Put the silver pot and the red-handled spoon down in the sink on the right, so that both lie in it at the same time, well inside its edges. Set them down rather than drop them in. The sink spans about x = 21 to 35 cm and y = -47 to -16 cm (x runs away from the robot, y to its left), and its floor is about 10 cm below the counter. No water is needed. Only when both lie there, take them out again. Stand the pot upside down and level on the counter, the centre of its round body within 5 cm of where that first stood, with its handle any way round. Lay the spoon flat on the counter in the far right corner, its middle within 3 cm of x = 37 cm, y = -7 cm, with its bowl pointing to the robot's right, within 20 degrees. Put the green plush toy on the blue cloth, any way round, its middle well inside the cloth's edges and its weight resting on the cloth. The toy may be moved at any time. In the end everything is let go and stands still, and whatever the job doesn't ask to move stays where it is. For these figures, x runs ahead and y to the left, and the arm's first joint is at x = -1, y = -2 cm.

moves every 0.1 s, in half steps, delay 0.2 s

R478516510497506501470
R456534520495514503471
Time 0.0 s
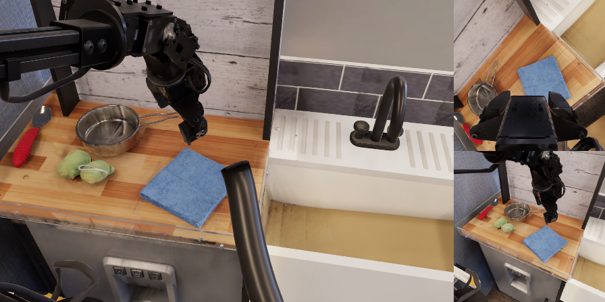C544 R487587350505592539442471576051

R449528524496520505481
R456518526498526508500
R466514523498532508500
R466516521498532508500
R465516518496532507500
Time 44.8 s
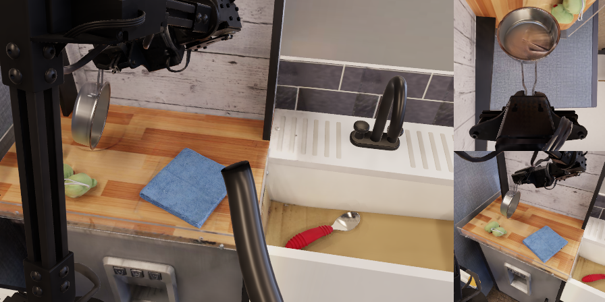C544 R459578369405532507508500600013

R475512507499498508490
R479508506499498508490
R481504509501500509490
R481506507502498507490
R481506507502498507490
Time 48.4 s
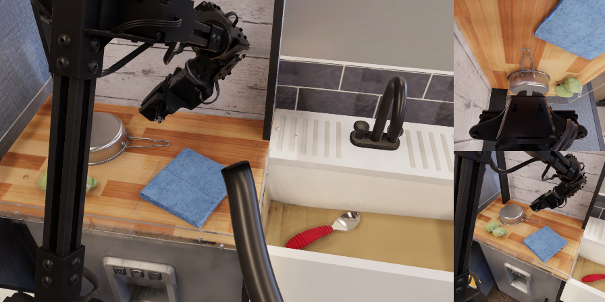C544 R474606373433574505506499600006

R500500500500500500504
hold
R497502497498500499504
R497502497
R519490481501494496540
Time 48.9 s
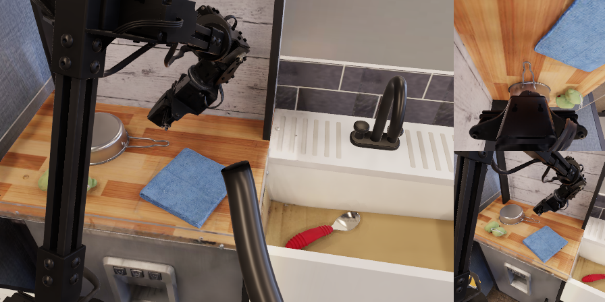C544 R474608373434575505506499600000

R539478462503488490540
R535480469502492492530
R542488467504492489511
R551500457502486482500
R554502454502486480500
R563500461505488478500
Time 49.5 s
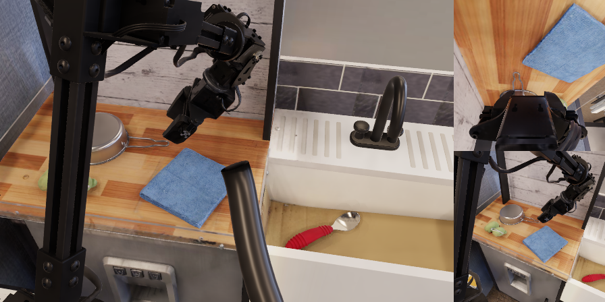C544 R482608366441581500499499600039

R568498465505486478500
R569496467507486479500
R572494472507488479500
R574490477507488477500
R574490477507486477500
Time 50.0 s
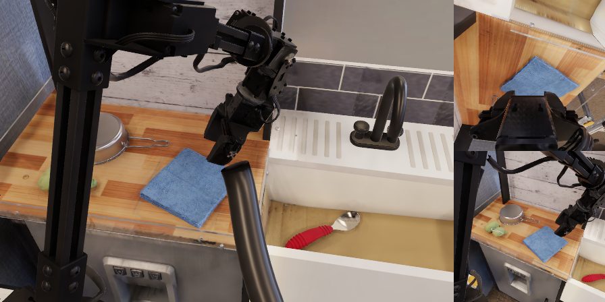C544 R499609356457590494484499599039

R550490488507492483500
R549492484507492485500
R562494478506486481500
R574494473505488478500
R574508471505488478500
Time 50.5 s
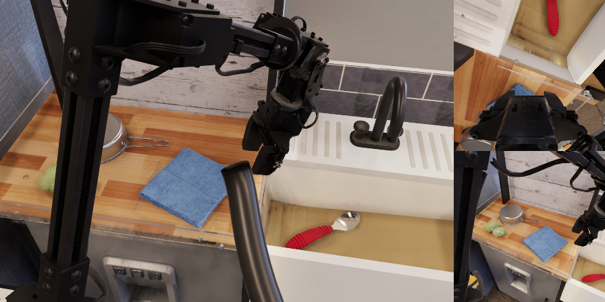C544 R512608352470595494474498597039

R570520472504486480500
R563526474502486482500
R545548478500488485500
R526566483501490490500
R516574484501490492500
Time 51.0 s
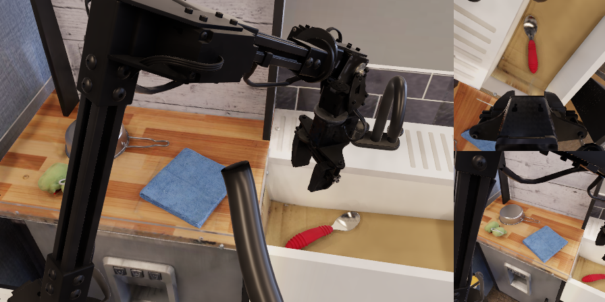C544 R529611347490599497462499593039

R505552485497492497500
R496550492498494499500
R494552500501492498500
R487558500498492499500
R487548500498492499500
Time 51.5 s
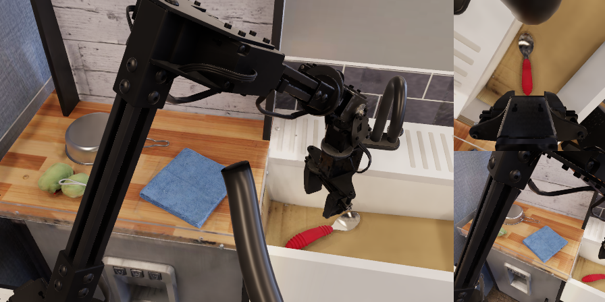C544 R534624346498600499457500590039

R490534499
R492528499
R492526499
R494522500
R493518502499494497500
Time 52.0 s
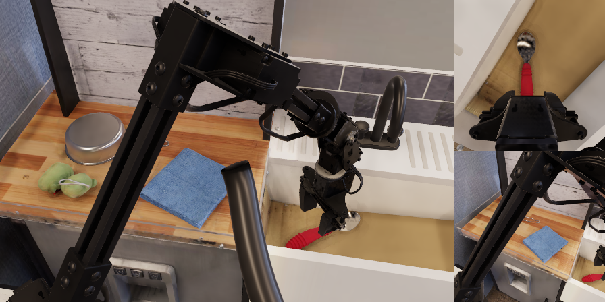C544 R533633346499600499456500590039

R495518503
R493518502
R494518500
R494514500
R494508500
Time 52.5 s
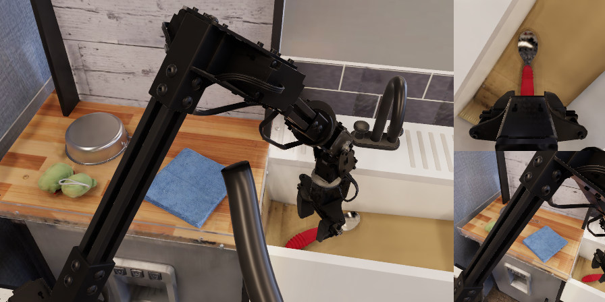C544 R533637347500600499454501589039

R496504501
R496502501
R494502500
R494502500
R496502501
R496502501
R494502500
R494502498
R494502500
R496502501
R496502501
R496502501
R494502498
R496510505502498501500
R497518510
R495522509502498501500
R498514508
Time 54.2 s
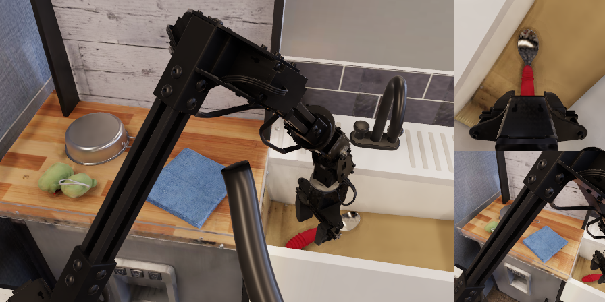C544 R533639347500600499454501589039

R498510506
R498514506503498499500
R496516505
R494516505
R494514505
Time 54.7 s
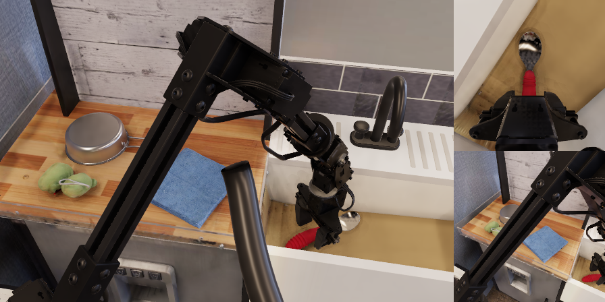C544 R533643348501600500454500589039

R496508505
R496502505
R496500505
R496500505
R496500505
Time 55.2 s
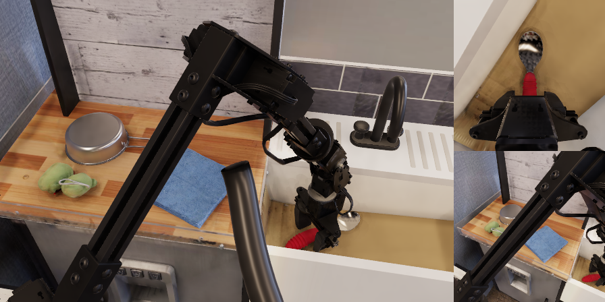C544 R534645348500600500454500589039

R495500503
R495500503
R495502503
R495500503
R495500503
R495500503
R495500503
R495500503
R495500503502498501492
R495500503502498501492
R497500503500498500484
R497500503500498500484
R496500501500500500484
R496500501500500500486
R497500501500498500492
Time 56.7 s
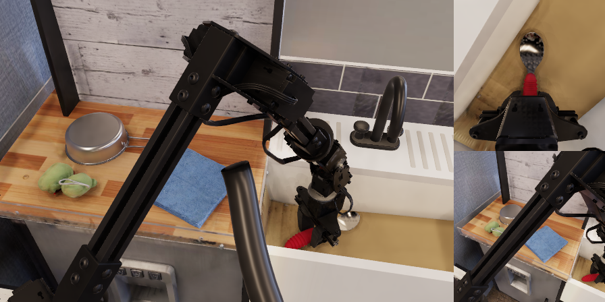C544 R534645348501600501453499588023

R497500501500498500492
R497500501500500500492
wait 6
R496464492497500501490
R492428485
R495398482497506501490
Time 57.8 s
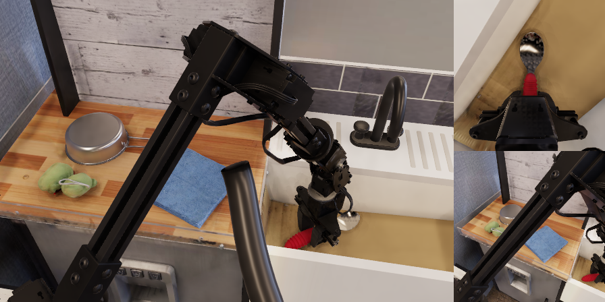C544 R533645348500600501453499588023

R507378485501512498490
R500374494501514496490
R489374501501514496490
R458396514501522498490
R429418526501528496490
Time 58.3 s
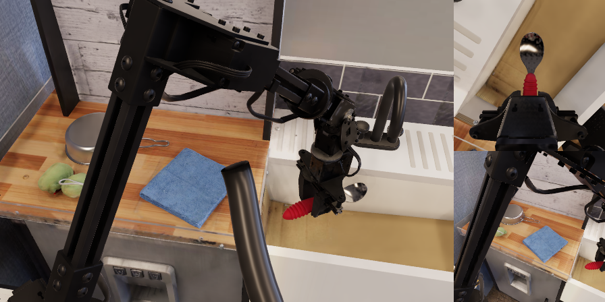C544 R531621346499600499459500591023

R416454534503522499490
R420480535503516499490
R427492532501516498490
R452494518500510500490
R452494520502510501490
